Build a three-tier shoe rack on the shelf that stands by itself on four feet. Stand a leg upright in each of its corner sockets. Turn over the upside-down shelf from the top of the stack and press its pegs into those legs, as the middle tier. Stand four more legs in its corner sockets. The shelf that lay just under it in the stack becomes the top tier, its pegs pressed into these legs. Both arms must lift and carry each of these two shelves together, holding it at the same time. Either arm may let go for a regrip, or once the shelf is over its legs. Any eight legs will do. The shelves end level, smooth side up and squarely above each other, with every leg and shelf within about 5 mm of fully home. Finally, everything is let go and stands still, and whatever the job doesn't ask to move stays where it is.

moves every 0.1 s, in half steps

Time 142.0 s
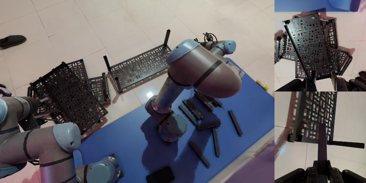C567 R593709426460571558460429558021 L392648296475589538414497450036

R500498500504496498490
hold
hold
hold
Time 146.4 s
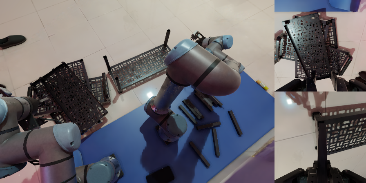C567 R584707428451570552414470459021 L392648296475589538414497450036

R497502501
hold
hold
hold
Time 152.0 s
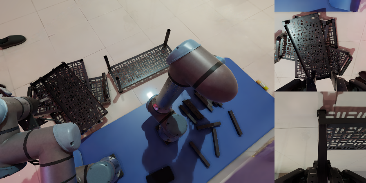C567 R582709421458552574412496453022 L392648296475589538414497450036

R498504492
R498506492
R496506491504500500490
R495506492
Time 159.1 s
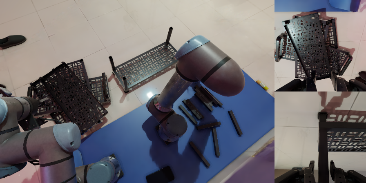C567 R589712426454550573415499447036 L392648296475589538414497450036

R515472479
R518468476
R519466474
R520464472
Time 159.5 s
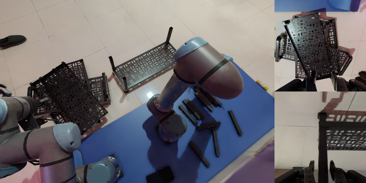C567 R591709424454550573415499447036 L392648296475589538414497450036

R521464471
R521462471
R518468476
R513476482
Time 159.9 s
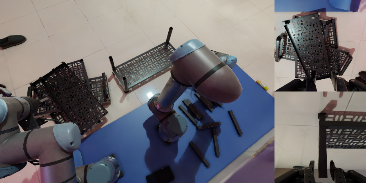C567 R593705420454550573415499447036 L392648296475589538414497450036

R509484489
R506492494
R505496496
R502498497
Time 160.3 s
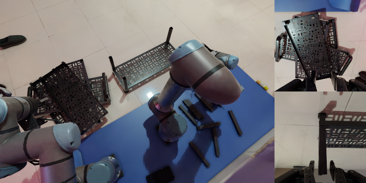C567 R594703419454550573415499447036 L392648296475589538414497450036

R501498498
hold
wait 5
L500500504499504502500
L498498511496508502500
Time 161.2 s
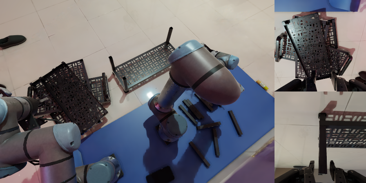C567 R594703419454550573415499447036 L392648296475589538413497450036

L497498520494514506500
L496496528491520506500
L494494536490528508500
L494494543486534510500
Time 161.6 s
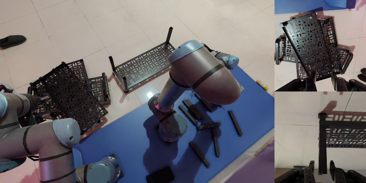C567 R594703419454550573415499447036 L392648299475589537411494456036

L493494552484540511500
L491496560483544513500
L490498569480550513500
L488502575479556515500
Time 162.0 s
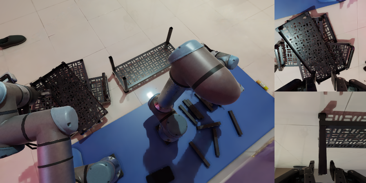C567 R594703419454550573415499447036 L391647306477591535404486475036

L487504581478560517500
L484506589476566516500
L483510595475570517500
L481514602475574517500
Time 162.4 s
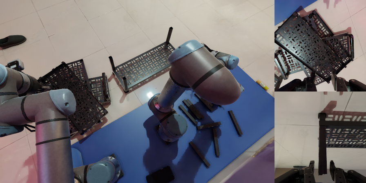C567 R594703419454550573415499447036 L389648316480593531403478503036

L479520605473578516500
L479526609473580516500
L477532613473582516500
L476538617474584515500
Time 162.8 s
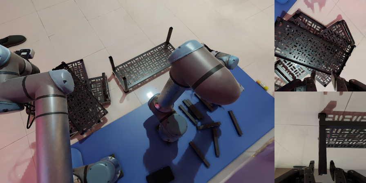C567 R594703419454550573415499447036 L386651329483595527411474537036

L475546619474588515500
L474552621475590513500
L471558621475590513500
L471564621476590511500
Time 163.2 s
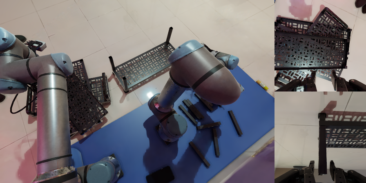C567 R594703419454550573415499447036 L383657343487597522432475569036

L471570618476592511500
L471578618478592510500
L470584616479592508500
L472588612480590506500
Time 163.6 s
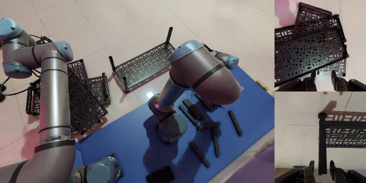C567 R594703419454550573415499447036 L380666358490598517465481592036

L472592610481588504500
L473596603481586504500
L473598599482584503500
L474600595485582502500
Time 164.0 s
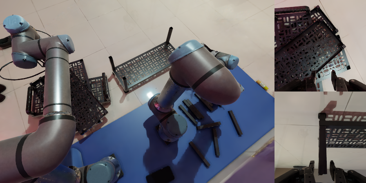C567 R594703419454550573415499447036 L377677370493599512500488599036

L474602587486580500500
L475600581487576499500
L477598575488572500500
L478596569489568498500
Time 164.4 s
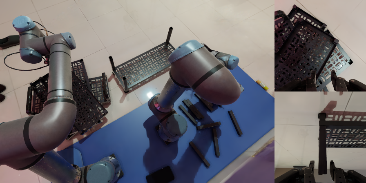C567 R594703419454550573415499447036 L374689380497600508532494595036

L481592561491564499500
L482586555492558497500
L485580550492552497500
L487572544494546499500
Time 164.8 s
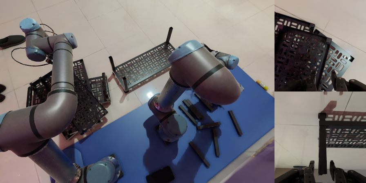C567 R594703419454550573415499447036 L372698386499600505552496585036

L488564538494540499500
L491554530497534498500
L492544524497526498500
L495532516498518499500
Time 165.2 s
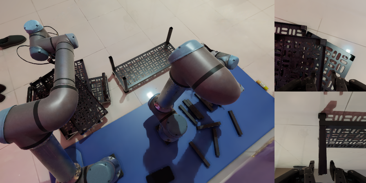C567 R594703419454550573415499447036 L371706391500600503566498575036

L495520511498512499500
L496512507500506500500
L498506503
L499504502
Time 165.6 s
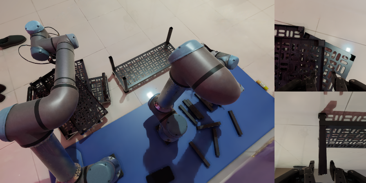C567 R594703419454550573415499447036 L370707392501600502569498573036

hold
hold
hold
hold
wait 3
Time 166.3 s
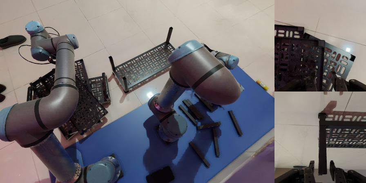C567 R594703419454550573415499447036 L370708392500600503569498572036

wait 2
R495492497499498494500
R480470487499498476500
R462442474498496454500
R448416463498496435500
R445404456499500426500
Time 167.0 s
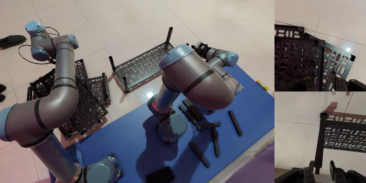C567 R590697417461557572417512446036 L370708392500600503569498573036

R453412459501502434500
R468436468501502453500
R482460479502502471500
R490480489501500484500
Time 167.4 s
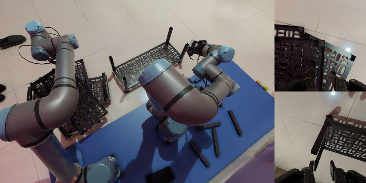C567 R586689413475564573421530446036 L370708392501600503569498573036

R494492494500500493500
R497498498
hold
hold
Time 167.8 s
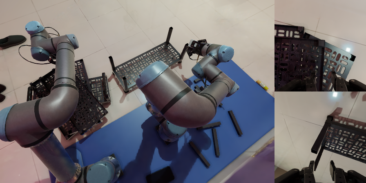C567 R586687412477565573422532446036 L370708392501600502569498573036

hold
R494502501
R481506504498498503500
R456512510495498504500
R427518515489496507500
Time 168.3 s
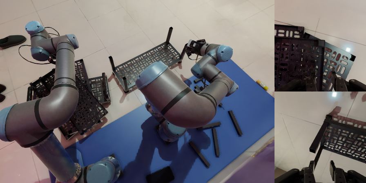C567 R584688412476565572422532446036 L370708392501600502569498573036

R395526521485494509500
R363532523479492511500
R333538523475492510500
R305542517472490511500
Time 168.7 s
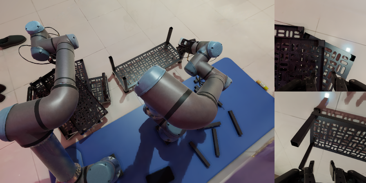C567 R570691415472569567423525442036 L370708392501600503569498573036

R280546509468490510500
R257550496466490509500
R239552480465490507500
R295540480473494505500
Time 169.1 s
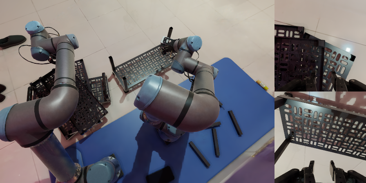C567 R539698415466577554425512435036 L370708392501600503569498573036

R288538466474494500500
R277538450475494498500
R253542428473494497500
R301532437480496497500
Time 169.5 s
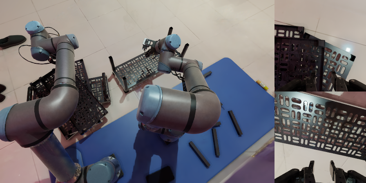C567 R513703410464582544426505432036 L370708392501600503569498573036

R291534419482498496500
R284532400483498494500
R267534375483498494500
R315526396487498494500
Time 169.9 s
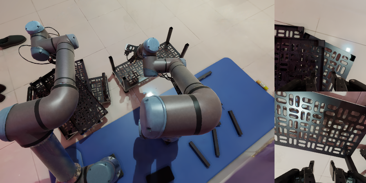C567 R490706401466586538427501432036 L370708392501600503569498573036

R311526379488498493500
R313524362491500492500
R305522340493500493500
R348516369496500495500
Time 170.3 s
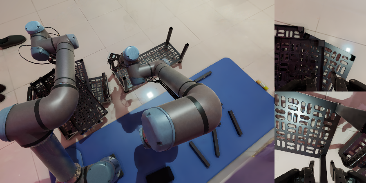C567 R464710383469589534428500431036 L370708392501600503569498573036

R352516356
R357514347499500497500
R358512331
R363510320501502498500
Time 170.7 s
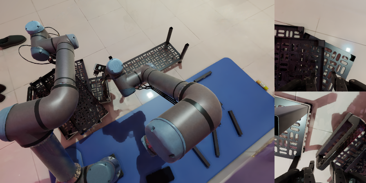C567 R446711364470589533428501431036 L370708392501600503569498573036

R374508320
R392506329504502500500
R409504344
R428502366505500503500
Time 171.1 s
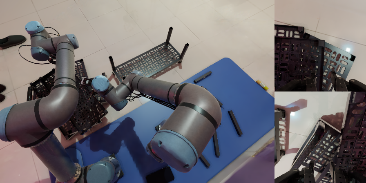C567 R433712344470589534427502432036 L370708392501600503569498573036

R445502392
R462502422
R474500451
R485500472
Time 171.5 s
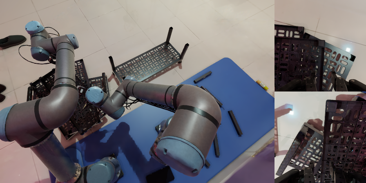C567 R428712333469588536427502431036 L370708392501600503569498573036

R491500487
R494500494
hold
hold
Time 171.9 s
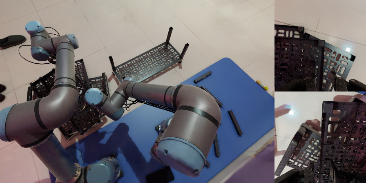C567 R427712331469588536427502431036 L370708392500600503569498573036

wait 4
R494522510
R478570531499502502500
R466618550
R466632554
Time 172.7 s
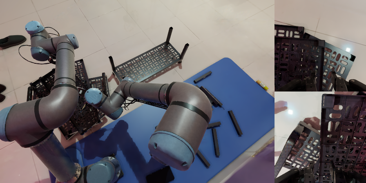C567 R424719334469588536427502432036 L370708392500600503569498573036

R473608542
R486574526
R493542515
R497522508
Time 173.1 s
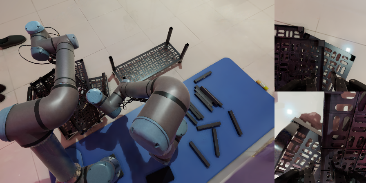C567 R421729338469588535427501432036 L370708392500600503569498573036

R501510503
R502506501
hold
hold
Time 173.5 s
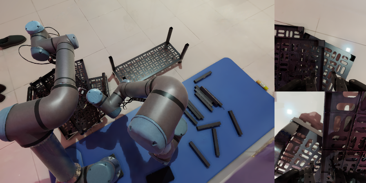C567 R421730339469588535427501432036 L370708392500600503569498573036

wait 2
L501548503
L505638503497502498500
L509684501
L510670499
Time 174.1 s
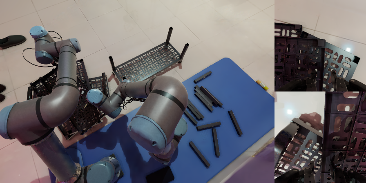C567 R422731339469588535427501432036 L370719392501600502569498572036

L508624498
L507574497
L504542498
L504524498
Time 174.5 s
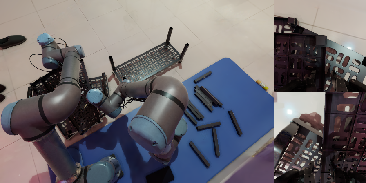C567 R422730339469588535427501432036 L371729392501600502569498572036

L501516498
L501510498
L501506498
hold
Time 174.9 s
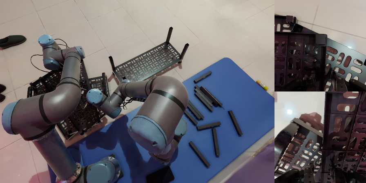C567 R422730339469588535427501432036 L371731392501600501569498572036

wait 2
L500496500
L500496500
L500496500
hold
L499496502
L499496502
R500500500500500500463 L499496502501500498463
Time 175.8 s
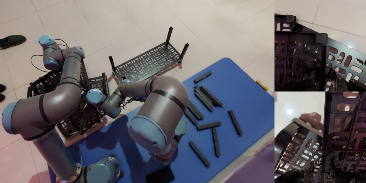C567 R422730339469588535427501432036 L371732392502600501569498572036

R500500500500500500463 L499496502501500498463
R500500500500500500463 L499498502501500498463
hold
R500500500500500500471 L500500500500500500480
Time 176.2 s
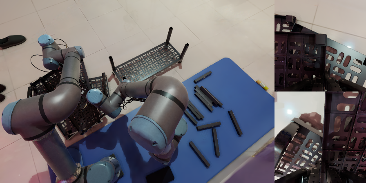C567 R422730339469588535427501432008 L371731392502600501569498572004

R500500500500500500487 L500500500500500500495
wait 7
R502488501504498498497 L497490498503496499497
R502478504505496496497 L494478494505494496497
R504466505507492493497 L491468492507492493497
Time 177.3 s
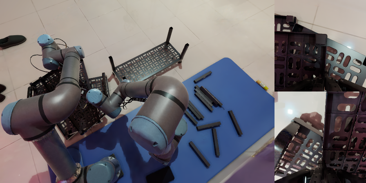C567 R422730339469588536427502432003 L371730392503600502569497573003

R506460506508492491497 L489462491510492492497
R506458506511490490497 L490460489511492490497
R506456506511490490497 L490458489512490489497
R506454506512490489497 L489456488512490489497
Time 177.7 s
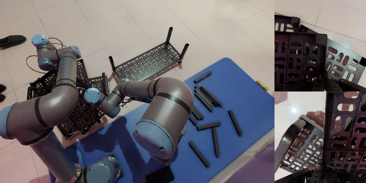C567 R422725340471588538430508429003 L370725391506600506566491575003

R505452508512490489497 L489454488512490489497
R505450508512490489497 L487454487512490489497
R505450508512490489497 L487452487512490489497
R505452508511490490497 L489456488512490489497
